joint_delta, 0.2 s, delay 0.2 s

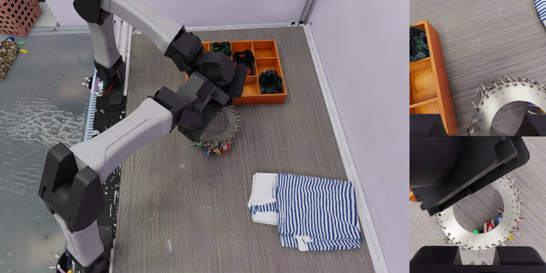R joints 48 109 93 -48 1 3, 289 6 105, 31 30 -90, 70 -71 0, 10. L joints -30 102 76 -33 -11 -7, 368 124 86, 54 -9 -84, -31 -95 -10, 28. Camera 291 -361 832, 3 45 -89, 100 -7 0

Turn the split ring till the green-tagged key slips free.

R496516491518499492502 L500500500500500500472
